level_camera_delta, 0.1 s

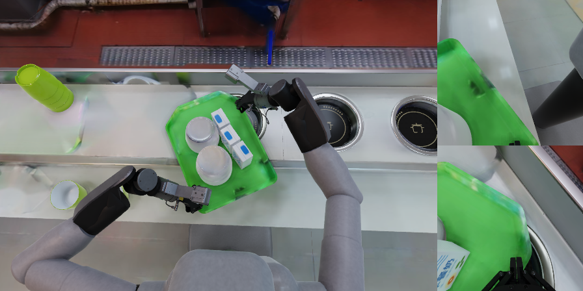R 35 856 447, -47 82 34, 58 -1 82, 0. L -82 875 87, 59 80 -14, -23 0 -97, 0. Camera 1007, -4 95 31, 100 4 0

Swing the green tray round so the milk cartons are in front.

R490521499499500500500 L499504502500500500500
